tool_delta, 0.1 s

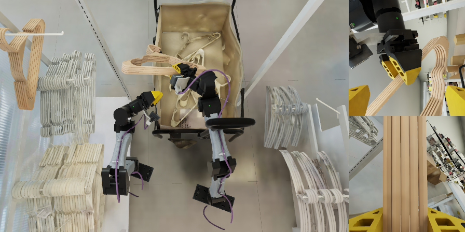R 0 926 462, -80 13 59, 30 -76 58, 32. L -61 969 371, 89 -20 42, 8 95 29, 71. Camera 1658, 0 96 27, 100 -1 0

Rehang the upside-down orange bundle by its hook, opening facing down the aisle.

R484519527485509457468 L494471500498481453489
